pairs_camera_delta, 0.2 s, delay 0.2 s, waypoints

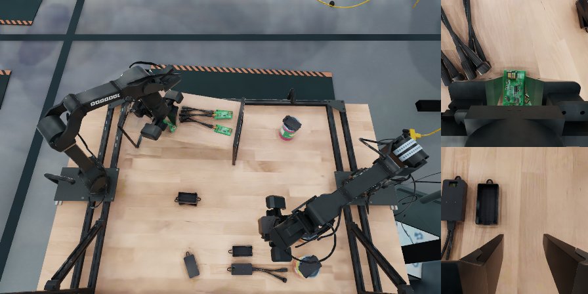R 138 265 893, -50 37 79, -3 -91 41, 33. L -171 -71 989, 24 51 82, -42 82 -39, 30. Camera 1027, 1 -42 -91

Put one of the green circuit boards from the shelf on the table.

R: position x=+0 y=+0 z=+0 rotation rx=+0.0 ry=+0.1 rz=-0.3 grip=-2 | L: position x=+4 y=+1 z=-2 rotation rx=+0.2 ry=+0.2 rz=-0.1 grip=-30
